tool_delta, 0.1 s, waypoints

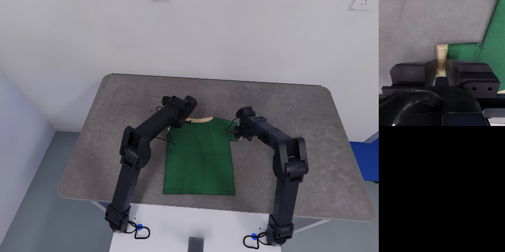R 268 956 582, 0 93 37, -100 0 0, 12. L -94 882 595, -36 87 34, -93 -34 -10, 12. Camera 972, 1 83 55, 100 -1 0

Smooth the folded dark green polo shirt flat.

R500500500500501500488 L508462494476497495488
